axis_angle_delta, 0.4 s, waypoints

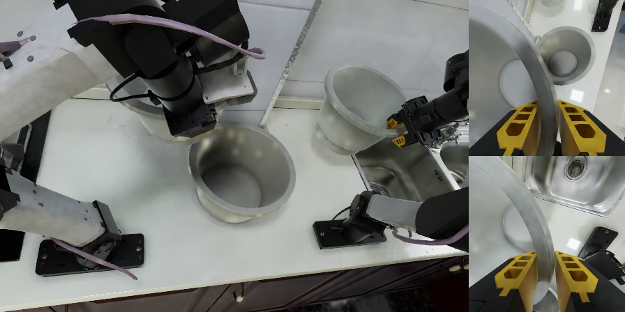R 151 -364 247, 33 -4 -94, -91 -27 -31, 20. L 105 128 333, 35 -40 -85, -93 -26 -26, 21. Camera -240 217 703, 56 -29 -78, -17 -96 23

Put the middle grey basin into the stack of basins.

right position: 0.0 0.0 0.0; rotation: 0.14 -0.14 0.98 0.1; gripper: 0.0
left position: -6.5 -9.3 -0.5; rotation: 0.23 0.11 -0.97 16.5; gripper: 0.0
